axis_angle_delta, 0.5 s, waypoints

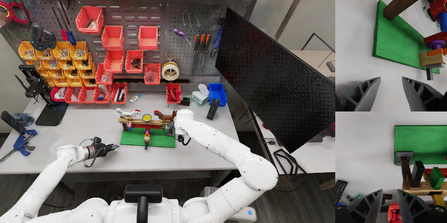R 474 -156 213, 49 -3 -87, 5 100 0, 20. L 404 227 54, 48 -63 -61, -3 -70 71, 29. Camera -81 -61 1046, 62 -2 -78, 0 -100 3

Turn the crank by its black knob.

done
